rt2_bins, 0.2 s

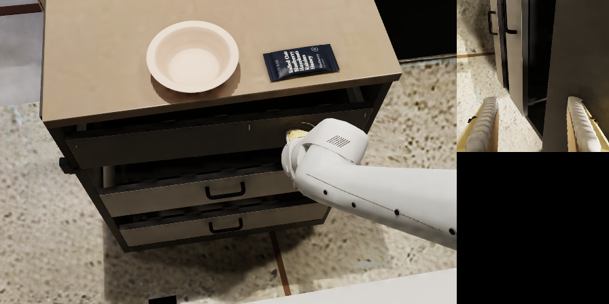R 583 -164 -171, 49 0 -87, 87 1 49, 89. Camera 152 39 690, 48 -8 -88, -16 -99 0

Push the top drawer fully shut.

0 129 128 127 128 129 128 111
